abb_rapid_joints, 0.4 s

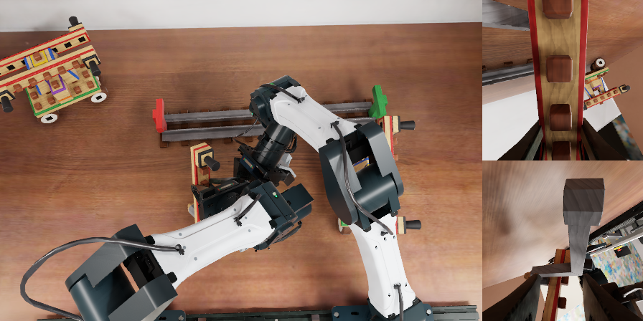R joints 27 137 104 -86 -46 81, 263 25 83, -63 50 -59, -76 -52 38, 38. L joints -57 102 67 -71 -55 97, 258 102 151, 60 57 -56, -44 82 37, 31. Camera 31 29 898, 35 0 -94, -3 -100 -1
T_ROB_R: MoveAbsJ [27.2,136.9,103.8,-86.2,-46.3,80.8], vmax, fine, tool0;
T_ROB_R: g_MoveTo 38.4;
T_ROB_L: MoveAbsJ [-57.5,102.4,66.8,-70.7,-55.0,96.7], vmax, fine, tool0;
T_ROB_L: g_MoveTo 31.1;

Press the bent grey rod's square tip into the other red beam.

T_ROB_R: MoveAbsJ [24.9,138.2,111.7,-94.1,-45.0,76.2], vmax, fine, tool0;
T_ROB_R: g_MoveTo 39.2;
T_ROB_L: MoveAbsJ [-57.5,102.1,67.3,-70.7,-57.5,95.6], vmax, fine, tool0;
T_ROB_L: g_MoveTo 0.0;
